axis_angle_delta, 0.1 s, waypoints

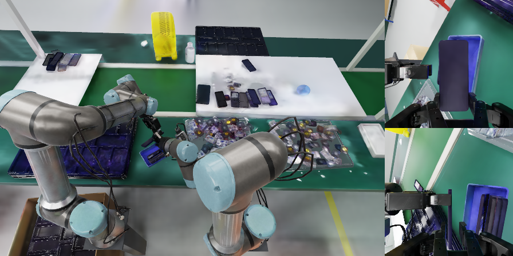R 374 118 134, 52 53 -67, -47 -48 -74, 26. L 444 119 104, -46 -47 -75, 51 55 -66, 52. Camera -161 -42 1039, 57 -2 -82, 1 -100 3

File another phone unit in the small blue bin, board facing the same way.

right position: -0.1 0.0 0.0; rotation: 0.95 -0.30 0.08 0.3; gripper: 2.6
left position: -1.2 -0.2 0.1; rotation: -0.73 -0.10 -0.67 0.9; gripper: 3.5
